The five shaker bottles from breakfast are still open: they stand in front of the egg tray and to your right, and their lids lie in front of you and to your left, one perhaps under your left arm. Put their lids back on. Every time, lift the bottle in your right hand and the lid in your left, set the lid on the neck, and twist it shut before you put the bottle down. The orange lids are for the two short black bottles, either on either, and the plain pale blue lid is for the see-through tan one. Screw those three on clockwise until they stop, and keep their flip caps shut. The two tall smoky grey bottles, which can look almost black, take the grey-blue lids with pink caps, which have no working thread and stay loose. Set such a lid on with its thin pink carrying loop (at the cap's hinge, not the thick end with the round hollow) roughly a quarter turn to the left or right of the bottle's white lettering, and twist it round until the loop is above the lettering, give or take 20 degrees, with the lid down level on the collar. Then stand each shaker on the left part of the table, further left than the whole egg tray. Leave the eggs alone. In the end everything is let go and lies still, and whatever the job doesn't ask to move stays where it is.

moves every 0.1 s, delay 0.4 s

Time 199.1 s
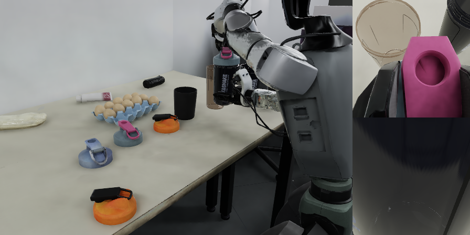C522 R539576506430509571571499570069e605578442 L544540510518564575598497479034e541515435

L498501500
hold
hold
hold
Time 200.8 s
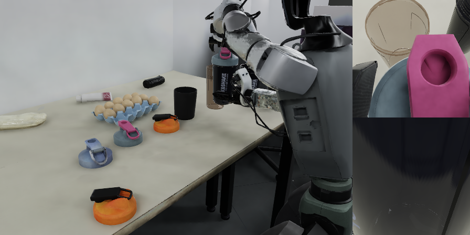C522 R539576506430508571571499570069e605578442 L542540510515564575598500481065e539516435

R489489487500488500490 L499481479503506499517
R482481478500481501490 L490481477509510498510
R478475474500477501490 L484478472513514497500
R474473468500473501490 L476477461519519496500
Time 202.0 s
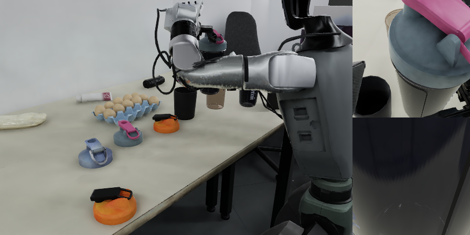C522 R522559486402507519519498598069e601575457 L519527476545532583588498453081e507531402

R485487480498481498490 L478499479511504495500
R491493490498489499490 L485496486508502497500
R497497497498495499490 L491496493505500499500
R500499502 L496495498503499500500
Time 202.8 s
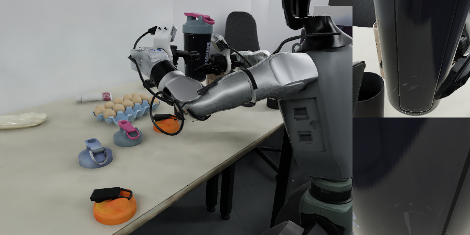C522 R511547471404507472472500596069e589566470 L508533461560505580580497440081e507543389

R500498502 L499498499
hold
hold
hold
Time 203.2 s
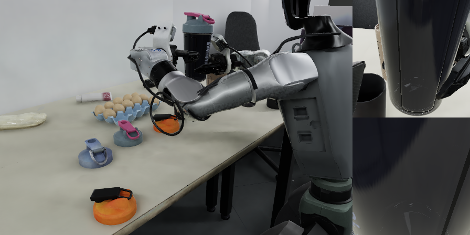C522 R511546471404507472472501596069e589566470 L508533461559504580581498441081e507543389

hold
L506502509
L512503517501500501500
L520504527501500502500
L524505531500500503500
L523504531
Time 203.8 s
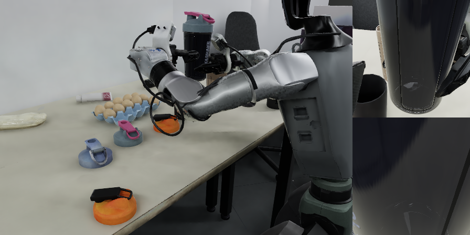C522 R511546471404507472472501596069e589566470 L508532461559504581581498441081e507543390

L520505528
L515504521
L512504516
L508503510
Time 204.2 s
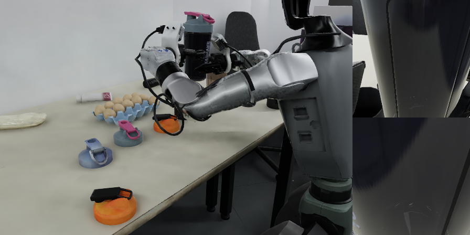C522 R511546471404507472472501596069e589566470 L514533469559503581581500441081e508545394

L506502506
L504501503500500502460
L503500502500500502460
L504500502500501501460
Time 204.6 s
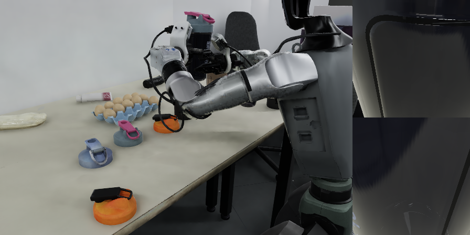C522 R511546471404507472472501596068e589566470 L519534476559503581581500441082e508546399

L504500501500501501460
L504500501500501501460
L504500501
L504500501
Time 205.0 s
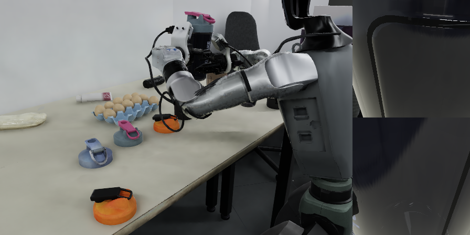C522 R511546471404507472472501596068e589566471 L519534477558504582582500442076e509546400

L503500501
L503500501
L502500500
hold
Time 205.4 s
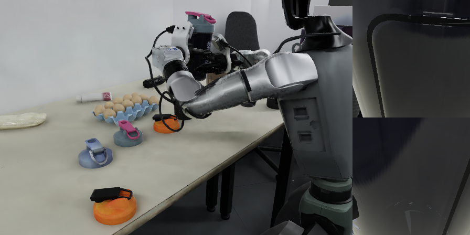C522 R511546471404507472472501596068e589566471 L519534477558505582582501442076e509546400

L502500500
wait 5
R500500500500500500515
R500500500500500500515
R500500499500500500513
R500502499 L497498499
R500502499 L497498499
R500502499 L497498500
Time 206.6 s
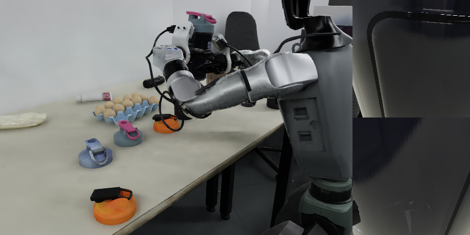C522 R511546471404507472472501596074e589566471 L520535477558505581581501442076e509546400

R500502500 L497498500
R506502502 L498498500
R513501504 L498498500
R526499508
R535497511
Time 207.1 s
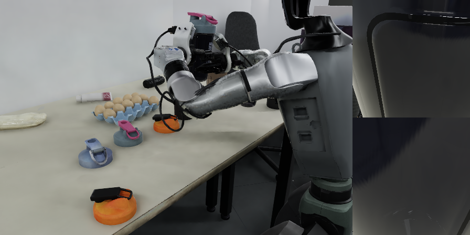C522 R511545471404506472472500596082e589566471 L520535477558505581581501442076e509546400

R543496514 L493499492500495500490
R547495514 L486499484500489500490
R539501517500506502500 L475501471500481501490
R528507519500512502500 L470502463501477501490
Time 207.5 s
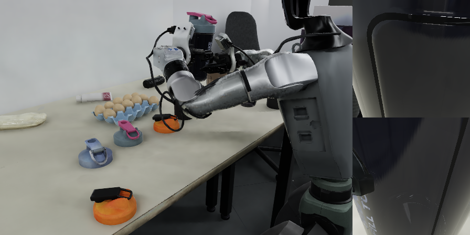C522 R516546473404507472472501596082e593567471 L520535477558505581581501442076e509546399

R519514525500517503500 L463503456502473501490
R516518531501521503500 L460502454503472501490
R515523535502523502500 L457502453504470502490
R515524536502524502500 L455501453505470503490
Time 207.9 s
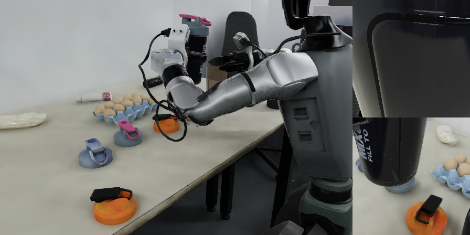C522 R530546477403507475475502597082e603568470 L512537470544506590590500456076e509547390

R515525537502524502500 L453502453505470504490
R516528537502525501500 L451503452505469505490
R516529537502524500500 L450506452504468505490
R516529535502524500500 L449511451503468505490
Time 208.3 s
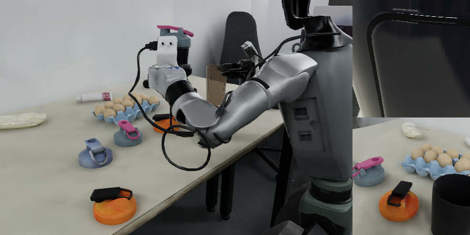C522 R535553486400504497498502600082e609573462 L497543454510508599600499491076e515550370

R515530534502523500500 L449514451502468504490
R516531533502523500500 L448518449500467503490
R515529531501521499500 L449521449499467502490
R515528528501520499500 L450523448498467502490
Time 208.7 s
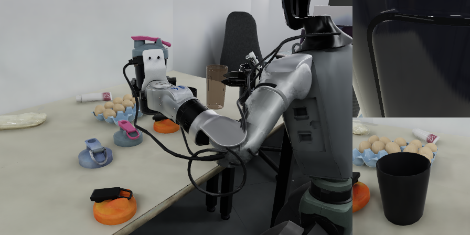C522 R540562499404502526526502596082e611576453 L481547437473504596596499527076e523553360

R514525526501518498500 L450525448498467501490
R512522523501517499500 L451526448497467501490
R508518521501514499500 L452526447497467500490
R505516518501512499500 L454529447497467499490
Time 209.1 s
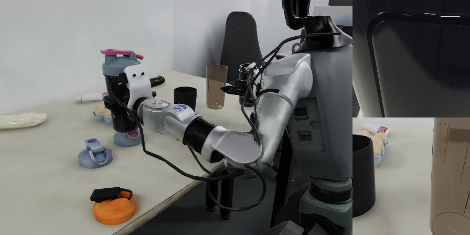C522 R545572510414500551551502586082e608578447 L463552421438501579579499562076e529558359

R503510511501507499500 L457531449497469497490
R502506504501503499500 L460532451496470496490
R502501500 L469530460495475496490
L477528467495480496490
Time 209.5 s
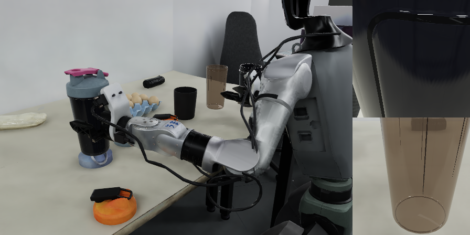C522 R548579518425500566566502575082e605578446 L446560403413500548548498587076e528562363

L486524479495486497490
L492520486495491498490
L497518494494496499490
L500516499494499500490
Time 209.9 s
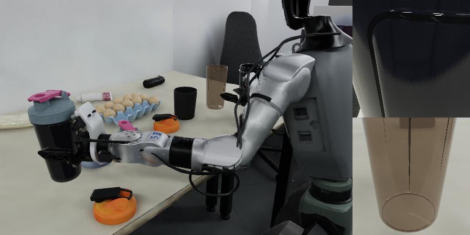C522 R549581521428500570570501572082e604578447 L432568388401503516516495599076e523563372

L501513502495501500490
L501511504495503500490
L501507504495503501490
L501506505495503501490
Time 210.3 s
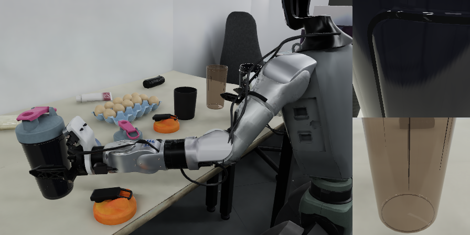C522 R549581521428500570570501572082e604578447 L429575382400506503503495600076e520563377

L502506505495503500490
L502505505495503499490
L502505505495503498490
L502505505495503498490
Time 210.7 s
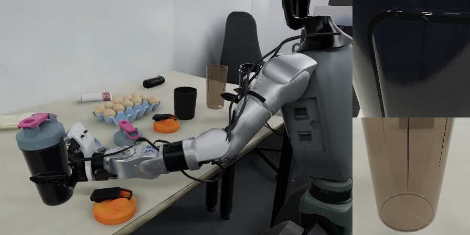C522 R549581521428500570570500572082e604578447 L429577382400505502502495600076e519563379

L502505505495502498490
L501505504496502499490
L501505502497501499490
L501504501
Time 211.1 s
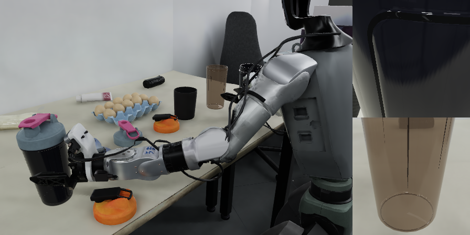C522 R549581521428500570570500572082e604578447 L429577382400504502502496600076e519563379

L501504500
L500504500
L500503499
L501504499
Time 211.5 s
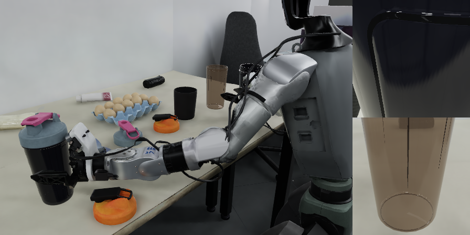C522 R549581521428500570570500572082e604578447 L429577383400504504504499600076e519563379

L501503499
L501503499
L500503500
L500502500
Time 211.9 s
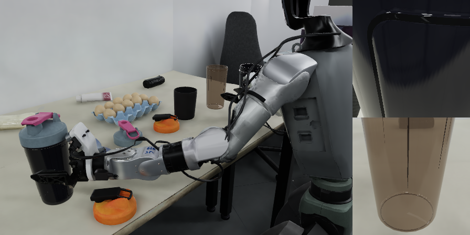C522 R549581521428500570570500572082e604578447 L429577383400504504504500600076e519563379

L500502499
L501502500
L501502500
L500501500500500499514
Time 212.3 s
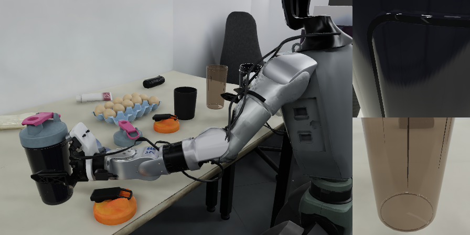C522 R549581521428500570570500572082e604578447 L429577383400504504504500600076e519563379

L500501500500501499507
L500501500500501499506
L498487500501500505500
L497485501501500505500
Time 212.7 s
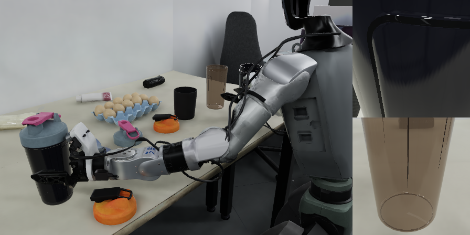C522 R549581521428500570570500572082e604578447 L429577383400504504504500600076e519563379

L497488501501500504500
L502492501
L506495499
L515497499
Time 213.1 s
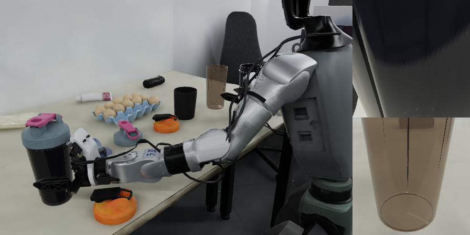C522 R549581521428500570570500572082e604578447 L430581383400508504505501600081e520563378

L521499500
L531496501
L536492501
L543493506500504499500
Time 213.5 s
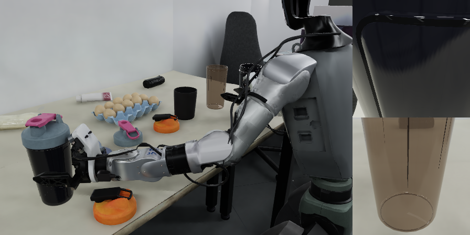C522 R549581521428500570570500572082e604578447 L431578383400505505505502600081e522564376

L547494511499507497500
L537500525495516493489
L524504537494523490489
L512509541493528488491
